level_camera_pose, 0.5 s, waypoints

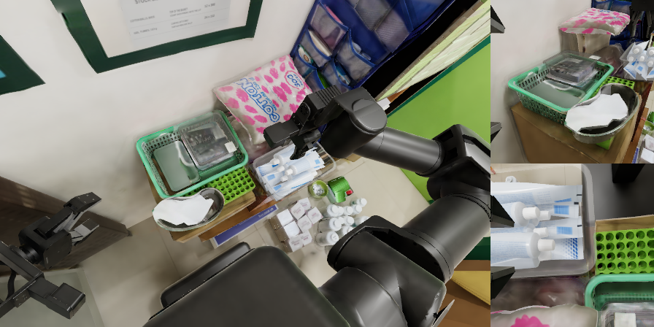R 244 579 306, 2 100 -4, -47 5 88, 43. L -233 533 95, 46 51 73, -28 86 -43, 88. Camera 750, 16 91 39, 98 -18 0
R561645326502600496453505588043 L442633274546551573472586457088

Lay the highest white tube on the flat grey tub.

R561657325502600496452504588043 L442634274545551573472586457088
